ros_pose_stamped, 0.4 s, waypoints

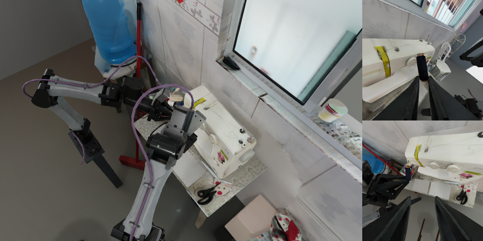R 289 -118 384, 50 41 -76, 22 -91 -34, 44. L 323 -22 329, 56 -78 -28, -68 -63 39, 16. Camera 42 -423 1096, 32 41 -85, 78 -62 0
right_pose: {position: {x: 0.2892, y: -0.1182, z: 0.3836}, orientation: {x: -0.937, y: -0.058, z: -0.281, w: 0.200}}
right_gripper: {position: 0.0440}
left_pose: {position: {x: 0.3227, y: -0.0222, z: 0.3292}, orientation: {x: 0.771, y: -0.210, z: 0.468, w: 0.378}}
left_gripper: {position: 0.0163}

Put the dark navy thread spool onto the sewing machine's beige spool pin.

right_pose: {position: {x: 0.2919, y: -0.1051, z: 0.3956}, orientation: {x: -0.931, y: -0.053, z: -0.296, w: 0.207}}
right_gripper: {position: 0.0428}
left_pose: {position: {x: 0.3175, y: -0.0513, z: 0.3452}, orientation: {x: 0.722, y: -0.263, z: 0.489, w: 0.414}}
left_gripper: {position: 0.0123}
